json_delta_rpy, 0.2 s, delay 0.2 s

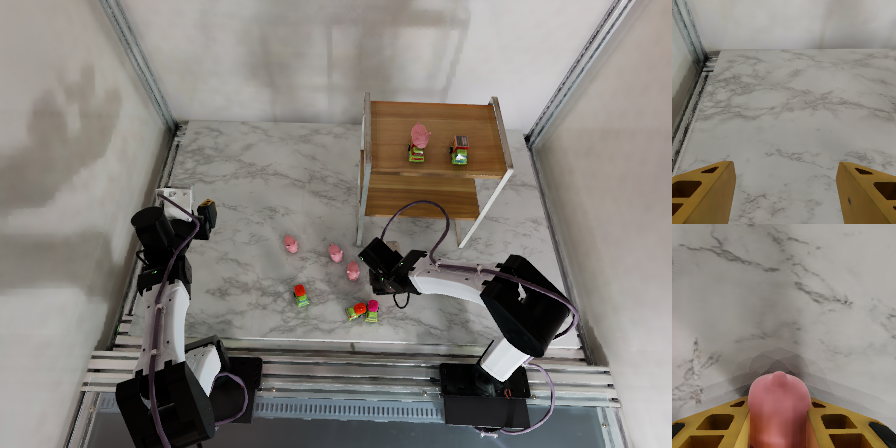R 235 -87 13, 30 4 -95, 12 -99 0, 21. L 336 369 212, 93 -2 -36, -2 -100 0, 49. Camera -127 47 978, 48 0 -88, 3 -100 2

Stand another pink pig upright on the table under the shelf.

{"right": {"position": {"x": -13.1, "y": -18.5, "z": 24.7}, "rotation": {"roll": 1.0, "pitch": -0.9, "yaw": -5.3}, "grip": 0.20}, "left": {"grip": 0.54}}
